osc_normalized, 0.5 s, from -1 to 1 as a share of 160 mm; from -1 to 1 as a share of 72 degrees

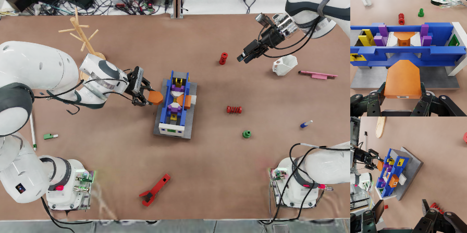R 450 -273 272, -25 64 -72, 36 -63 -69, 70. L 352 136 109, -11 -70 -71, -99 16 0, 61. Camera -86 22 1039, 34 0 -94, -1 -100 0

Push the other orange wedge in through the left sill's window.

[0.000, 0.000, 0.000, 0.000, 0.000, 0.000, -0.66, -0.012, -0.055, -0.018, 0.014, -0.001, 0.002, 0.52]
